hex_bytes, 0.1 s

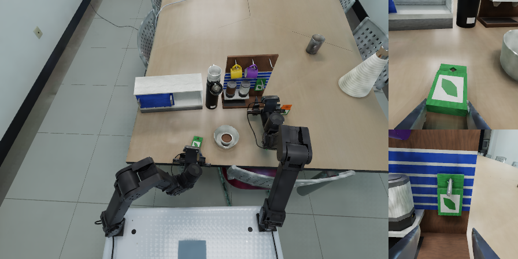R 319 806 636, -2 1 100, 100 0 2, 56. L -17 905 409, 16 30 94, 99 0 -16, 44. Camera 921, -2 87 50, 100 2 0

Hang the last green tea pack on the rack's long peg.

8008008008008008005978038087FD8008067F89E9
